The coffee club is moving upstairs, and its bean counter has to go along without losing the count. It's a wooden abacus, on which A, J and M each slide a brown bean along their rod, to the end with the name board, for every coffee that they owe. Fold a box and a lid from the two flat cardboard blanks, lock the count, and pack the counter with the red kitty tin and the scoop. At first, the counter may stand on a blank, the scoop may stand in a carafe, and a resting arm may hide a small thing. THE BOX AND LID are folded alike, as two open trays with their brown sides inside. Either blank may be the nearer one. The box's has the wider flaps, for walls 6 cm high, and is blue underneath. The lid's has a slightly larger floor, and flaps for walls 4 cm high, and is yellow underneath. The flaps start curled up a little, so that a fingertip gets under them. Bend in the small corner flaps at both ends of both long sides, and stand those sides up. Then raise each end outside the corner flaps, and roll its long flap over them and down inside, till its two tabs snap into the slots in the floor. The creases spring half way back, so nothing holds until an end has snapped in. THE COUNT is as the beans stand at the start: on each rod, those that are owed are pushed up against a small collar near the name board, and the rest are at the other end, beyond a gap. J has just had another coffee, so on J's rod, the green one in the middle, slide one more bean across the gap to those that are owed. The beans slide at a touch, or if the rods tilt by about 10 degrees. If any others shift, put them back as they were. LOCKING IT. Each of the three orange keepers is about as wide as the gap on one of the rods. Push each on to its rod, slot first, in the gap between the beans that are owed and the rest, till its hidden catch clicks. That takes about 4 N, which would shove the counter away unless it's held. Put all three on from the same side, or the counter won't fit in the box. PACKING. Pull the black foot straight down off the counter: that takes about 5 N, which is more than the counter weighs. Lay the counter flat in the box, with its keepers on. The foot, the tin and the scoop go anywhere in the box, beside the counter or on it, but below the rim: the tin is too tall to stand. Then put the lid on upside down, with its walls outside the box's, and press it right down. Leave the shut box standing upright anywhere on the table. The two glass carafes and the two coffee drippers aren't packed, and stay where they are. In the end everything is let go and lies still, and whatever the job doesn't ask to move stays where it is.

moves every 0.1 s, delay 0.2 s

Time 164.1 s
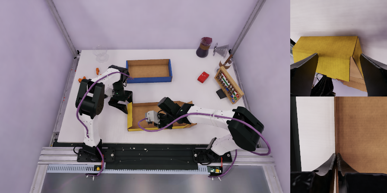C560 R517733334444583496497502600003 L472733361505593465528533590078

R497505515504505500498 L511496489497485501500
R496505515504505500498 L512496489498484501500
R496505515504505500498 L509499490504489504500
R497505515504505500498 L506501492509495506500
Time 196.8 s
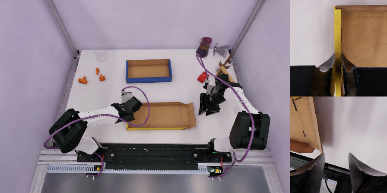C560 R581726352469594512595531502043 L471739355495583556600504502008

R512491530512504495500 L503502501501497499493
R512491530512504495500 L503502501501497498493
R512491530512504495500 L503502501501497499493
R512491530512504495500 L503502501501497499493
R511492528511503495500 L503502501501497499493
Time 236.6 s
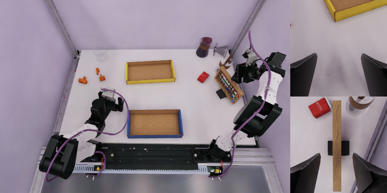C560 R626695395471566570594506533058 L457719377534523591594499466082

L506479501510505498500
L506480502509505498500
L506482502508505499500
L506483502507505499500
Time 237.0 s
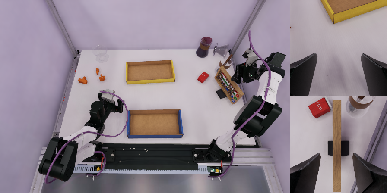C560 R626695395471566570594506533058 L457718376535520592593499465082

L505484502507505499500
L505484502507504499500
L505484502507504499500
L505484502507504499500
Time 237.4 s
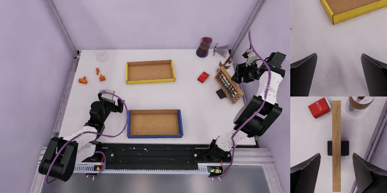C560 R626695395471565570594505533058 L457718376535519592593500464082

L505484502507504499500
L506484502507504498500
L505484502507504498500
L506484502506504498500
L505485501506504499500
L505486501506504499500
L505486501506504499500
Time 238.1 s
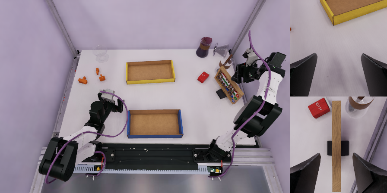C560 R626695395471565570594505533058 L457717376535518592593500464082

L505487501506504499500
L505487501506504499500
L505487501506504499500
L505487501506504499500
L505486501506504499500
L505487501505504499500
L504490501504503499500
L503492501503502499500
L502493501503502499500
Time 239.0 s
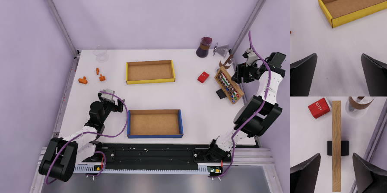C560 R626695395471565570594505533058 L458715376538516591592500462082

L502494501
L502494501
L501495501
L501496500
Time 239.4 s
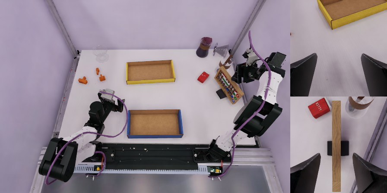C560 R626695395471565570594505533058 L459715376538515591592500462082

L501496501
L502496500
L502496500
R499511501 L502496500
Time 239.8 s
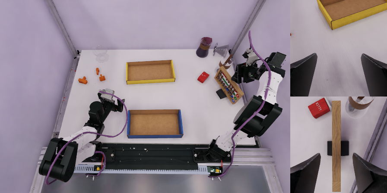C560 R626695395471565570594505533058 L458715376538515591592500461082

R499520501 L502496500
R498524501 L502496500
R497526500 L502496500
R497521502 L502496500
R498519502 L502496501
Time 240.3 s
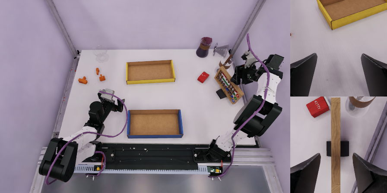C560 R626700395471565570594505533058 L458715376538515591592500461082

R498517501 L501496500
R498516501 L501497501
R498516501 L501497500
R498518500 L500497501
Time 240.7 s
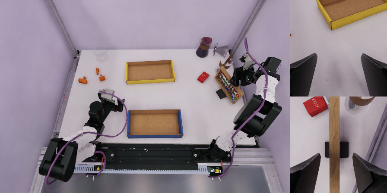C560 R626703396472565571594504534058 L459714376539514591592500461082

R497519499497500502500 L500498501
R496518499497500502500 L500498501
R496514499 L500498501
R496512498 L500498501
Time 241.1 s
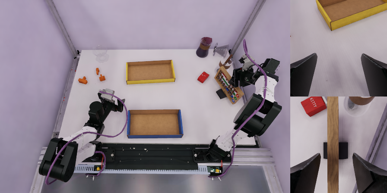C560 R627705397472565571594504534058 L459714376539514591592500461082

R496510498
R495510497
R495510497
R495510497
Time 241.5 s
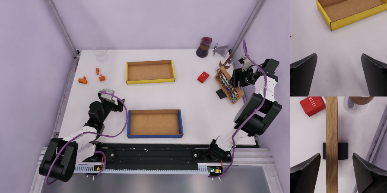C560 R627706397472564571594504534058 L459714376539513591592500461082

R495509497
R495510497
R495509497
R495509497
R495509497
R495509497
R495509497
R495509497
R496506498
R498504500
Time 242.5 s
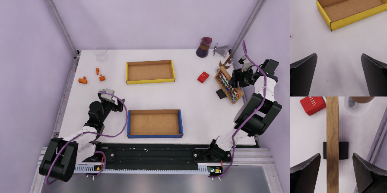C560 R626708396472565570594505534058 L459714376539513591592500460082

hold
hold
hold
hold
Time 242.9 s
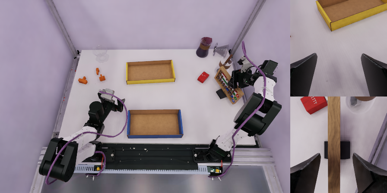C560 R626708396471566570594506534058 L459714376539513591592500460082

hold
R499500500500500500488
R499500500500500500488
R500500500500500500491
hold
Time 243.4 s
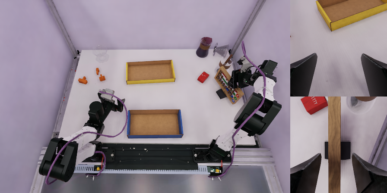C560 R626708396471565570594506534047 L459714376539513591592500460082

hold
hold
R500500500500501500480
R500500500500500500480
R500500499500500500486
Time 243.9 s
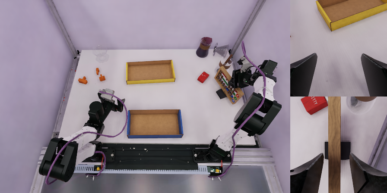C560 R626708396471565570594506534042 L459714376539513591592500460082

hold
hold
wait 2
R500500499500500499481
R500500499500500499481
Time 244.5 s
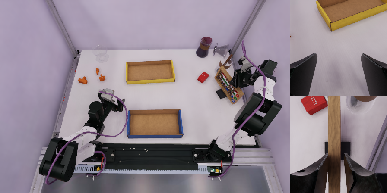C560 R626708396471565570594506534027 L459714376539513591592500460082

R500500499500500499487
R500500499500500499489
R500500499500500499489
R500500499500500499489
